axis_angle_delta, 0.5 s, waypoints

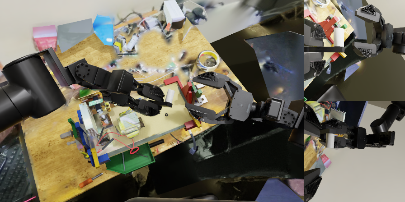R 401 -136 274, 48 87 5, 81 -47 34, 64. L 400 -47 238, -21 -75 -62, -85 45 -27, 11. Camera 157 24 823, 40 -9 -91, -21 -98 0

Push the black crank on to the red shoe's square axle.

right position: 0.0 0.0 0.0; rotation: -0.09 0.79 0.61 0.1; gripper: 6.4
left position: 2.0 -1.2 0.4; rotation: -0.75 -0.53 -0.39 3.6; gripper: 0.0
